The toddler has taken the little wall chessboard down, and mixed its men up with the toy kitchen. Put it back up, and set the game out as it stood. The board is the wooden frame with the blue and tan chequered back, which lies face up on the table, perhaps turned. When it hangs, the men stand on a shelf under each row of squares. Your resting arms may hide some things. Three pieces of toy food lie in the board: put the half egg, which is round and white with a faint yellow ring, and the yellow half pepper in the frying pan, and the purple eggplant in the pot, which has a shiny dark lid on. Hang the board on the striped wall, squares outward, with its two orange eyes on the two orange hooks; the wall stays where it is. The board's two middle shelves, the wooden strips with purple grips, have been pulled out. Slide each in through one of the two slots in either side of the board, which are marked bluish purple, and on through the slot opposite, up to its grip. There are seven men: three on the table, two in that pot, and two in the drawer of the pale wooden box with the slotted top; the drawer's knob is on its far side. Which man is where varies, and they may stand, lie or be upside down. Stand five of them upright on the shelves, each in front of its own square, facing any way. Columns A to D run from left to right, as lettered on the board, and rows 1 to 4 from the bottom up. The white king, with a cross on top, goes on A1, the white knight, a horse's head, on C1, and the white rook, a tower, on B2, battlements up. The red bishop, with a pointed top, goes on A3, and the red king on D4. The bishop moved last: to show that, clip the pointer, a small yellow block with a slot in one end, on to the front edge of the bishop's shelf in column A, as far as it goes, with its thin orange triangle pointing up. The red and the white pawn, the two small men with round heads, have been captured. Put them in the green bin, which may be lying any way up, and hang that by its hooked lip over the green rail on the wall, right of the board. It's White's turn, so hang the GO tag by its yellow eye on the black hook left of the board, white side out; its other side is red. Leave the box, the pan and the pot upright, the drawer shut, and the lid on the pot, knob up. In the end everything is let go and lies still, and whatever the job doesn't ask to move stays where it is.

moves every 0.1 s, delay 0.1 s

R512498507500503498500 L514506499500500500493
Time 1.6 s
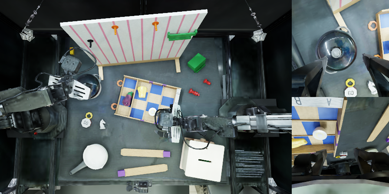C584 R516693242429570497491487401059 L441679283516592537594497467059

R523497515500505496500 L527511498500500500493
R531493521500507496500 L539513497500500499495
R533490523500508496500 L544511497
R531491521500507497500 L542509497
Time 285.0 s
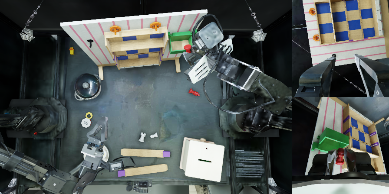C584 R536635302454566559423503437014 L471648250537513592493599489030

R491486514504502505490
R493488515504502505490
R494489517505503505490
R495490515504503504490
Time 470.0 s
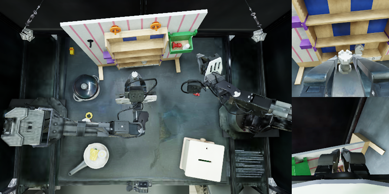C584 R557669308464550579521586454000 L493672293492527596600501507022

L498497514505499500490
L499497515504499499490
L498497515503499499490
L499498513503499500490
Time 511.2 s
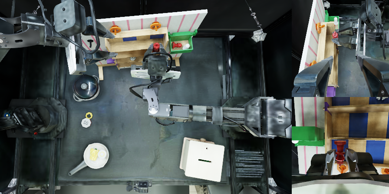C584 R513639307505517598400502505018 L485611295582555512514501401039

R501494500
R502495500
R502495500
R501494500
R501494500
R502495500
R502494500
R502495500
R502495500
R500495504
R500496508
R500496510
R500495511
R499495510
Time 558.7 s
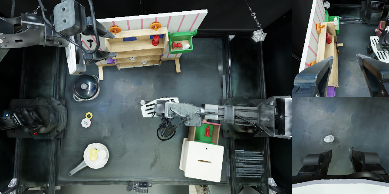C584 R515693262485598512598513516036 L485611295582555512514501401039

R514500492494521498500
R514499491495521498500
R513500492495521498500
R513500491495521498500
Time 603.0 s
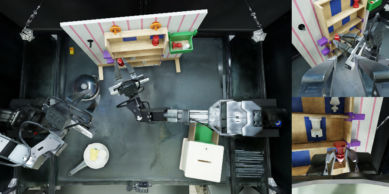C584 R480661301462493592407504462018 L466635268550540577584500445026

R502487493
R502487496
R502487499
R502487500
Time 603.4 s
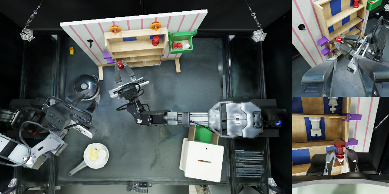C584 R480661299462493592407503462018 L466635268550540577584500445026

R503487501
R503487501
R502487501
R502487501
R502487501
R502487501
R502486501
R502487501
R502487501
R502487500
R502487501
R502486501
R502487501
R503483502501501503490
R505475503502502505490
R505473502502502506490
R504474502501501506490
R503477502501501505490
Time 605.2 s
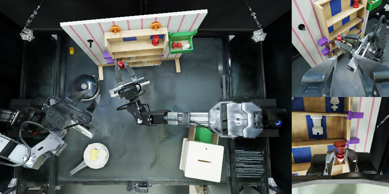C584 R481660299464491593407503464018 L466635268550540577584500445026

R502480502501501504490
R502482502501501504490
R502481502501500504490
R502481502501500504490
R501481501501500504490
R502481502501500504490
R502482502501500504490
R502482502501501504490
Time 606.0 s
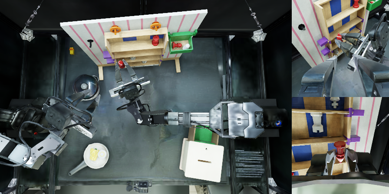C584 R481659299464491593407502464018 L466635268550540577584500445026

R502483502501501503490
R502483502500500504490
R502483502500500504490
R502483502500500504490
R502483502501501503490
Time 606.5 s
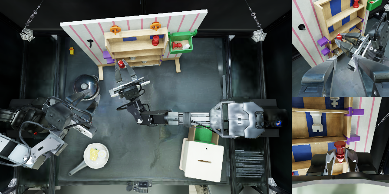C584 R481659299463491593407502463018 L466635268550540577584500445026

R502484502501501503490
R502484502500501504490
R502484502500501504490
R502484502501500504490
R501483501501500504490
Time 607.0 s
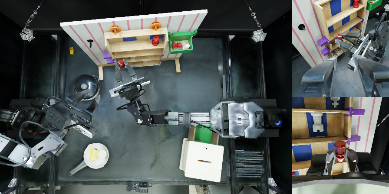C584 R481659299464491593407502464018 L466635268550540577584500445026

R501483502501500504490
R501483501501500504490
R502483502501501504490
R502484502500501503490
R501484502500500504490
R501484501500500504490
R501483501501500504490
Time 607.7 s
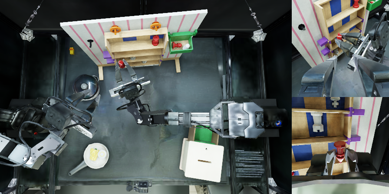C584 R481659299464491593407502464018 L466635268550540577584500445026

R502483502501500504490
R501483501501500504490
R501483501501500504490
R502483502501501504490
R502483502501500504490
R502484502501501503490
R501485501500500503490
R501484501500500504490
R501484502500500504490
R502484502501501504490
R502483502501501504490
R502484502500500504490
R501484502500500503490
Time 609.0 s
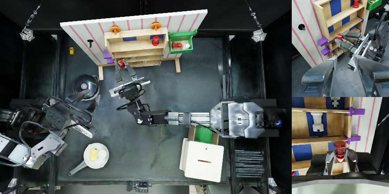C584 R482659299464491593407503464018 L466635268550540577584500445026

R501484501500500504490
R502483502501501504490
R502483502501501504490
R502484502501500504490
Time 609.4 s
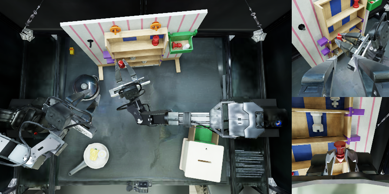C584 R482659299464491593407502464018 L466635268550540577584500445026

R501483502501500503490
R501484501500500504490
R501484502500500504490
R501484502500500503490
R502483502501501504490
R502484502501501504490
R501483502501500504490
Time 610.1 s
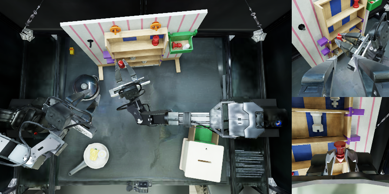C584 R482659299464491593407502464018 L466635268550540577584500445026

R501484501500500503490
R501484501500500504490
R501483501500500504490
R502483502501501504490
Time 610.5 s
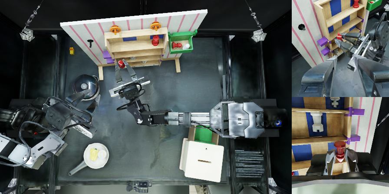C584 R481659299464491593407503464018 L466635268550540577584500445026

R502483502501501504490
R502484502501500503490
R501483502501500504490
R501483502501500504490
R501483501501500504490
R501484502500500504490
R501484502500500504490
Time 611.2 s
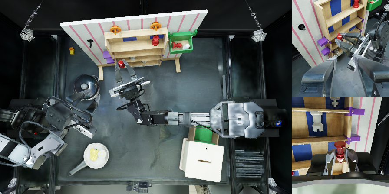C584 R481658299464491593407502464018 L466635268550540577584500445026

R501486502500501503490
R501488502
R501488502
R502488501
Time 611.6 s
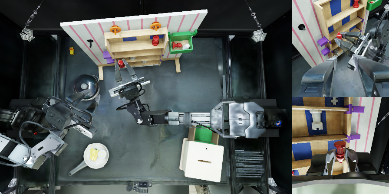C584 R481658299464491593407501464018 L466635268550540577584500445026

R501489501
R501489501
R502488502
R501489502
R501488501
R501489501
R501489501
R501489502
R501489501
R501490501
R501491501
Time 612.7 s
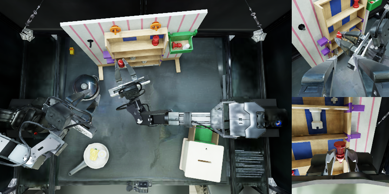C584 R481657299464490593407501464018 L466635268550540577584500445026

R501491501
R501491500
R501491501
R501493501
R501494501
R501494501
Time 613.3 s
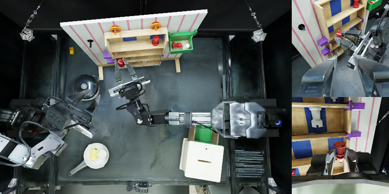C584 R482656299464490593407500464018 L466635268550540577584500445026

R501495501
R501496501
R500496500
R500497500
hold
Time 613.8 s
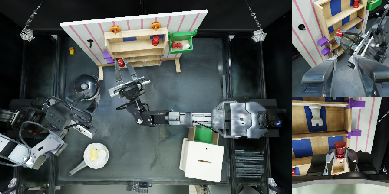C584 R482655299464490593407500464018 L466635268550540577584500445026

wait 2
R500499505
R500499508
R500499510
R500500511
R500500511
R499500510
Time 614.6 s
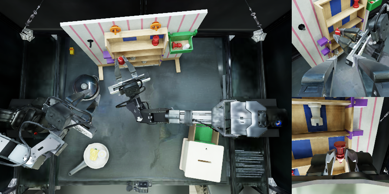C584 R482655302465490593407500464018 L466635268550540577584500445026

R499501508
R499502506
R500503504
R499502502
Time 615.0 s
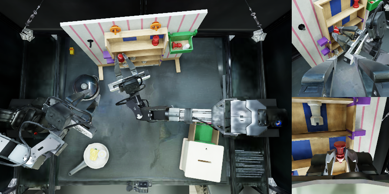C584 R481654303465490593407499464018 L466635268550540577584500445026

R499502502
R500503502
R499504501
R500503502
R500504502
R500504502
R500504502
R500503502
R500503502
R499503501
R500503501
R499505501
R499507501
R499507500
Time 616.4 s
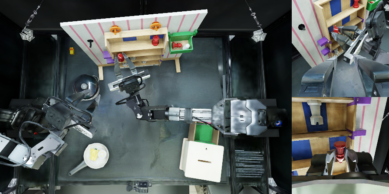C584 R481654304465489593407499464018 L466635268550540577584500445026

R499507500
R499506500
R499507500
R499507500
R500505500
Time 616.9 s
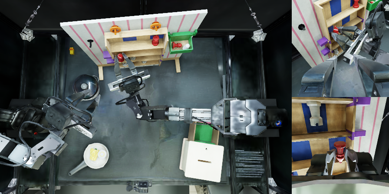C584 R481655304464489593407499464018 L466635268550540577584500445026

R500504500
R500504500
R500504500
R500504500
R500504500
R500503500
R500502500
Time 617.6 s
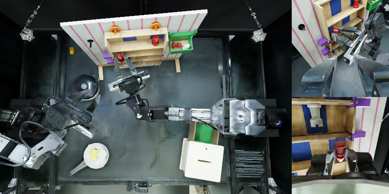C584 R481655304465489593407499464018 L466635268550540577584500445026

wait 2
R500500504
R500500508
R500500511
R500499512
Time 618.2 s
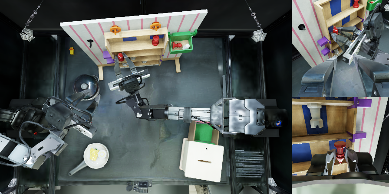C584 R481655306465489593407500464018 L466635268550540577584500445026

R499500510
R498499509
R498499508
R498497508
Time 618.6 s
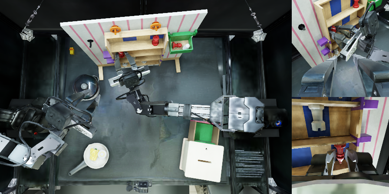C584 R481656309465490593407501464018 L466635268550540577584500445026

R498495507
R498496504
R498497501
R498497500
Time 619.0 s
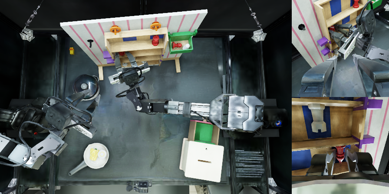C584 R481656311465490593406501465018 L466635268550540577584500445026

R498496500
R498497500
R498496500
R498497500
R498496500
R499497500
hold
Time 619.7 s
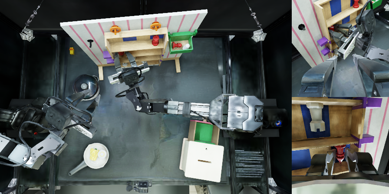C584 R481656311465490593407500464018 L466635268550540577584500445026

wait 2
R500500500
R500500500
R500500500500499501514
R500500500500499501509
R500500501501500500507
hold
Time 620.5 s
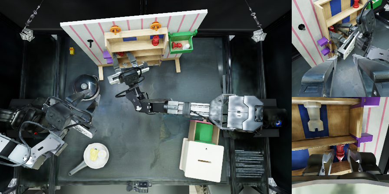C584 R480655310464489593407499463026 L466635268550540577584500445026

R502501501
R502500501
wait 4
R503500494
R505499487
R509498475
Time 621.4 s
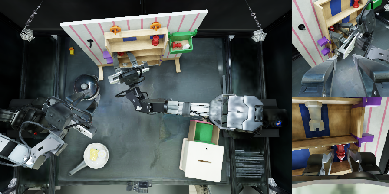C584 R482656310465489593406500465026 L466635268550540577584500445026

R512494464
R512490461499496497500
R512490464499494493500
R512491477499492487500
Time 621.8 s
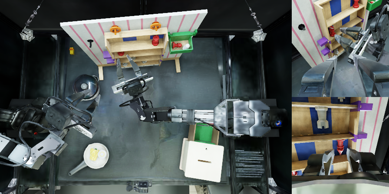C584 R485656299462491592408504462026 L466635268550540577584500445026

R510493485499490483500
R509496489499489482500
R510498489498488482500
R511500489498488481474
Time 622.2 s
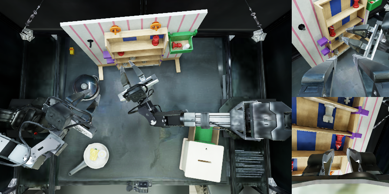C584 R488655295449501586417524451026 L466635268550540577584500445026

R512501490498488481474
R513503491499488482487
R514505492499488482500
R515505492498488482500
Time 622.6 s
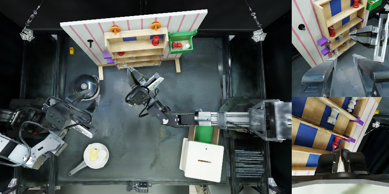C584 R491656291439515578433543439000 L466635268550540577584500445026

R515506491498488482500
R515507490497487483500
R516508489497487483500
R517510489497486483500
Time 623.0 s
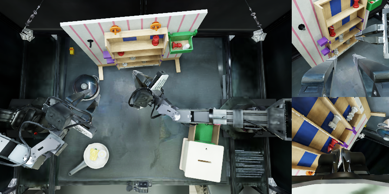C584 R496658288433530567455556430000 L466635268550540577584500445026

R517510489496486484500
R517511489495486485500
R518512488495486485500
R518513487495486485500
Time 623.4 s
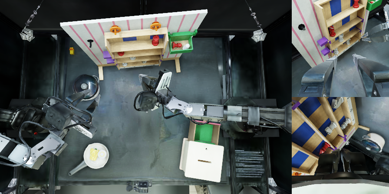C584 R502661285430546555482562424000 L466635268550540577584500445026

R519514486494485486500
R519515486493485486500
R520514486492486487500
R520515485491486488500
